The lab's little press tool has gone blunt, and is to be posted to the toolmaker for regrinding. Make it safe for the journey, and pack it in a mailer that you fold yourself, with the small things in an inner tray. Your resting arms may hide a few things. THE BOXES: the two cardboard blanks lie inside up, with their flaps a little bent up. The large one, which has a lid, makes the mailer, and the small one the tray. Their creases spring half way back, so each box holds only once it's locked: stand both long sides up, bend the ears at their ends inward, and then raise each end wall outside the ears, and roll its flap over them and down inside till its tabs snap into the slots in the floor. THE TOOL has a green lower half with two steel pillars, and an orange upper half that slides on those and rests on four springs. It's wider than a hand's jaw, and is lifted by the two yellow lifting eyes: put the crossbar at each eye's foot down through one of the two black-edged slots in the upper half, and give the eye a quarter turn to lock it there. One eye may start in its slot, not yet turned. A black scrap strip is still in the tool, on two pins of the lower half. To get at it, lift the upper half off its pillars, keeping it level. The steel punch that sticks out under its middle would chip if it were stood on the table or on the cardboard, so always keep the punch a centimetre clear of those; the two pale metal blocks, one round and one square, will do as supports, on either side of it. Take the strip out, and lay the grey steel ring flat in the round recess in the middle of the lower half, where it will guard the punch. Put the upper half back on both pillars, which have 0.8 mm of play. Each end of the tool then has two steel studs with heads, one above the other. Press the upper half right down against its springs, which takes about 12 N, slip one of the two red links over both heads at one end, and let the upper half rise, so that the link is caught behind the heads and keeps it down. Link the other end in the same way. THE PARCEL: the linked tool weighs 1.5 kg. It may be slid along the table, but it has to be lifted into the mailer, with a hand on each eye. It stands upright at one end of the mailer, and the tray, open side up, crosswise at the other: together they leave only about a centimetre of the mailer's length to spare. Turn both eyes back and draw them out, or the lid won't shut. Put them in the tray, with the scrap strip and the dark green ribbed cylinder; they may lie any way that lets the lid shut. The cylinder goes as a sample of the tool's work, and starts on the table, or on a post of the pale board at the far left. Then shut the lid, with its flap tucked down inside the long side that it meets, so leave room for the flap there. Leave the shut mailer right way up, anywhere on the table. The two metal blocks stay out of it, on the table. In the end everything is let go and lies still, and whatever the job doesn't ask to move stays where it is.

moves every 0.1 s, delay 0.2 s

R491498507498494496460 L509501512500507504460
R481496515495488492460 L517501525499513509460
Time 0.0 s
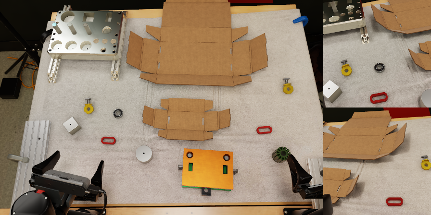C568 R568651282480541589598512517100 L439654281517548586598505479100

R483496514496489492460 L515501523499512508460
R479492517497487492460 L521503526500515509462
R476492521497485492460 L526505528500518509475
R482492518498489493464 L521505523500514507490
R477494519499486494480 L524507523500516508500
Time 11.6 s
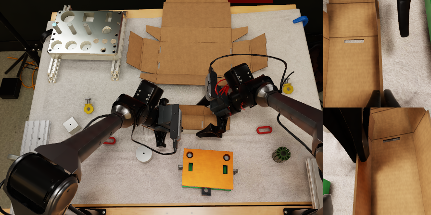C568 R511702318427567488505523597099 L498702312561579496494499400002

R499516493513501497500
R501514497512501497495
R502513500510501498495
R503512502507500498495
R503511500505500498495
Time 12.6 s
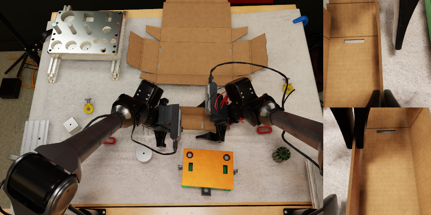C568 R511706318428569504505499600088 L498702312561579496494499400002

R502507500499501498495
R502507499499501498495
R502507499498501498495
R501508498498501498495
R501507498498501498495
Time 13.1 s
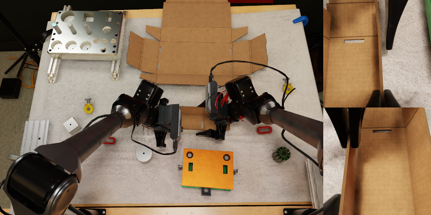C568 R511706319428569505505498600079 L498702312561579496494499400002

R501506498499500499495
R501504498499500499495
R500502498499500500495
R500502498499500500495
R500502498500500500495
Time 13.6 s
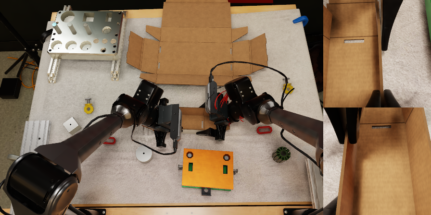C568 R512708319429570505506499600070 L498702312560580496494500400002

R500501499500500500495
R500501499500500500495
R500501500500500500495
R500501500501500500495
R500500500501500500495
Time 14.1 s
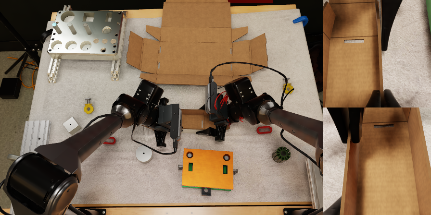C568 R512708319429570504506500600065 L498702312560580496494500400002

R501500500500500500508
R501501500
hold
hold
hold
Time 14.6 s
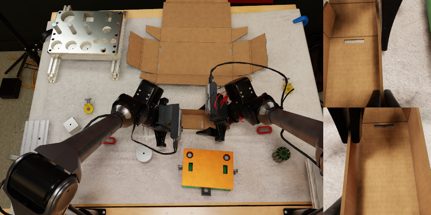C568 R512708319429570504506500600064 L498702312560580496494500400002

L500500500500501500515
L500500500500501500515
L501499500500501500510
L502497500
L502497500
L502497501
L488487506501500504540
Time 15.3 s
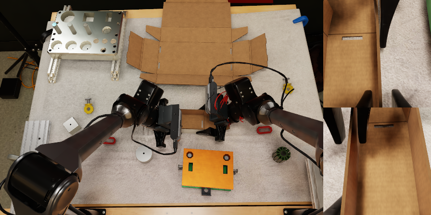C568 R512708319429570504506500600064 L497703312559580496494499400016

L475477510501500510540
L464478517502499517540
L459485521502499521531
L470493514501500516518
L477511511501500514506
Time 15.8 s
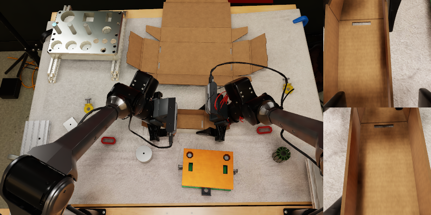C568 R512708319429570504506500600064 L488697317547588497494500400074

L480528511500500513500
L486526508500500510500
L492515505500500506500
L498504504
L500500504502500500480
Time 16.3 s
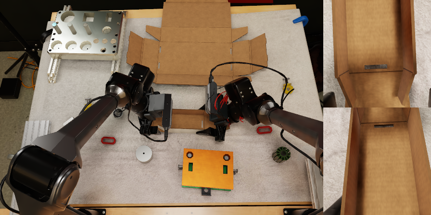C568 R512708319429570504506500600064 L481703320533594496494498400080

L500500503502500500480
L500501503501500500490
L500501502
hold
hold
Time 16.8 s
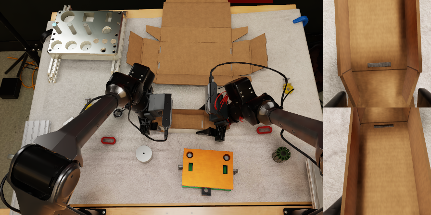C568 R512708319429570504506500600064 L481703321533595497494499400061

L501500500500500500480
L503500500500500500480
L505500500500500500471
L507500500500500500480
L507500499500500500490
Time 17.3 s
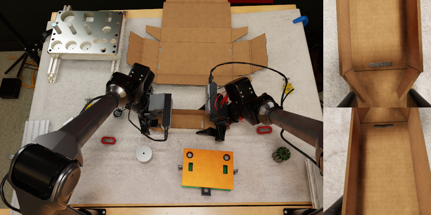C568 R512708319429570504505500600064 L481703321532595497494499400037

L508499498
L508499498
L507499498
L505499499500500499540
L504499499500500499540
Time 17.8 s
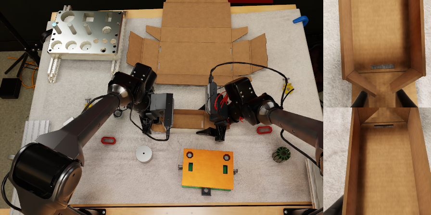C568 R512708319429570504505500600064 L482704321531595498494499400023

L503490498498495499535
L501482498496490499516
L500478498494484499506
L499476497492481499500
L495478497492480499500
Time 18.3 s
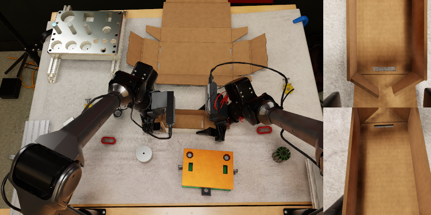C568 R512708319429570504505500600064 L482702322532595498500498400072

L492479497491479499500
L488482497491479499460
L485485498491478499460
L485489498492480499460
L486491498493483499462
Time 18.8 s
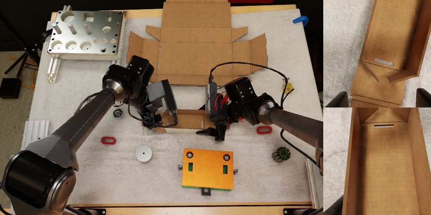C568 R512708319429570504505500600064 L480695322532595498527489404048

L488493498494486499475
L492494497496491499493
L493495496496491499500
L493495496496491499500
L491495496495490499500
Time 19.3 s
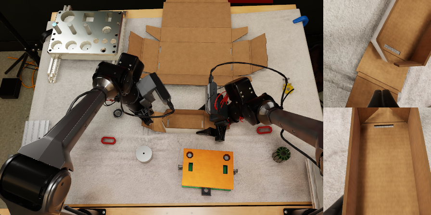C568 R512708319429570504505500600064 L475693323532595498546482413000

L490496496495489499500
L493496495496492499500
L496497495497495499500
L498498494498498499500
L498498493
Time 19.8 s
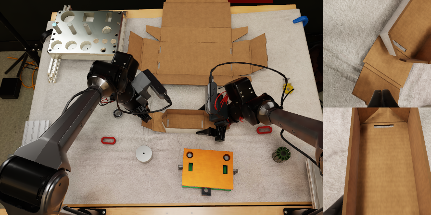C568 R512708319429570504505500600064 L472692323532595498556480419000

L499498493
L499498494
L499499495
L499499497
hold
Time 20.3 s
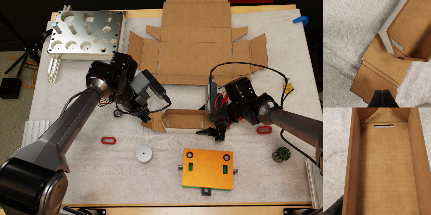C568 R512708319429570504505500600064 L472692322533594498556479420000

hold
hold
hold
L494502500497493500500
L487503501495485500500
L483504500493480500500
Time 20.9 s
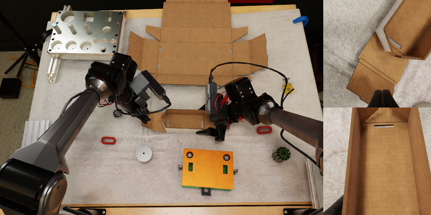C568 R512708319429570504505500600064 L472692321533594497557478421000

L481504500492478500500
L483506501492478500500
L483507501492478500500
L487511501492478500500
L490514501492478500500
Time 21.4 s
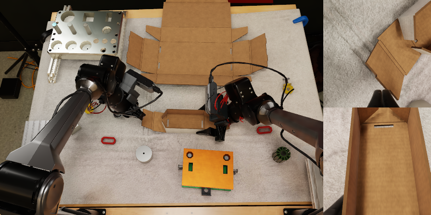C568 R512708319429570504505500600064 L464694321533594497578471445000

L496517503493478500500
L500520503493478500500
L503522503493478500500
L504523503492478500500
L506530503493482500500
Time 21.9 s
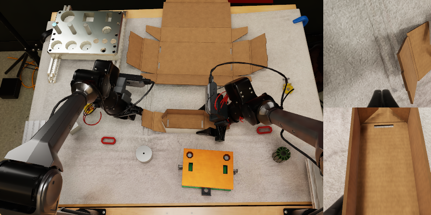C568 R512708319429570504505500600064 L462699321534594498591467476000

L509536502495486500500
L512528501497492500500
L514517501499497500500
L519502502
L522494502
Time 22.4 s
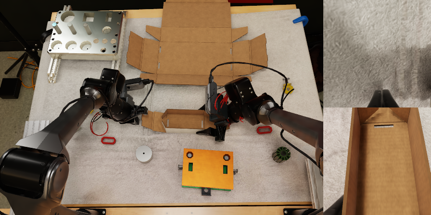C568 R512708319429570504505500600064 L464709320534594497594466497000

L522490502
L521487503
L520486503
L520486503
L520489503502501500520
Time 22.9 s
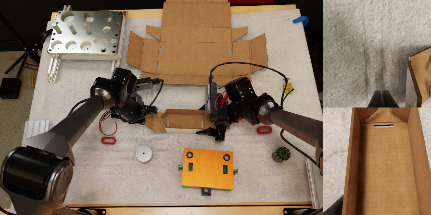C568 R512708319429570504505500600064 L472706320534594496594466497000

L520492503502501500520
L516495503502500499528
L513497503502501496516
L511492503502501492508
L511485504502501489500
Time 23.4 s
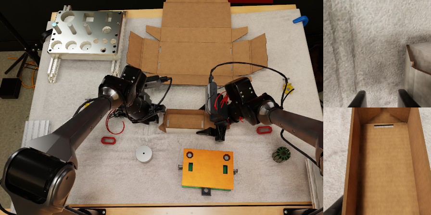C568 R512708319429570504505500600064 L477704319534594496594466497030

L512483504502501487500
L514482504502502486500
L517485503502502490500
L518489502502502494500
L519496502502502498500
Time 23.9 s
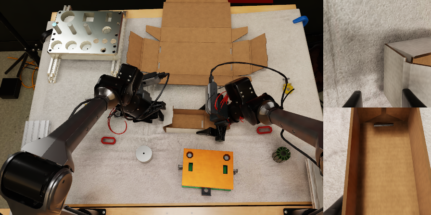C568 R512708319429570504506500600064 L481699320548588496588452499034

L521500503502502499500
L520505504503501499500
L517511505
L513513505502501502500
L509513503501501504500
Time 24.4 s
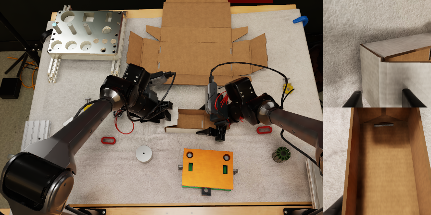C568 R512708319429570504506500600064 L486698319550587496587450498034

L505515502502501512500
L503516503502500518500
L502513503502500516500
L500511503502500515492
L499509502501500514492
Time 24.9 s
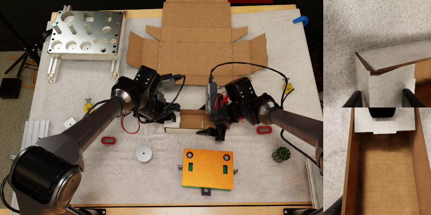C568 R512708319429570504506500600064 L489703320538592497592461496034

L499509502501500516500
L500508502501500516500
L499509502502501519500
L498509502502501523500
L497508502502500521492
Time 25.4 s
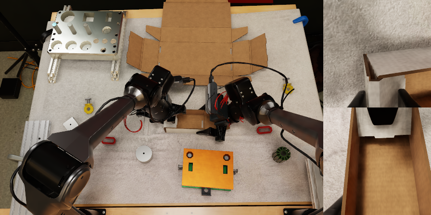C568 R512708319429570504506500600064 L489704320521598498598479496027

L496506501501500517492
L494504502501500510477
L492503502501500506481
L497503502501500503493
L498503503501500502493
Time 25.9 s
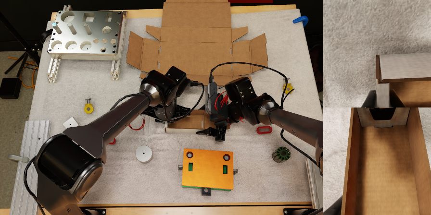C568 R512708319429570504505500600065 L487705320502600499600498495008

L498502502501500502493
L498502502
L498503502
L499503502
L499502502
L499502502
L499502502
L499502502
L499502502
L499502502
L499502501
L499502501
hold
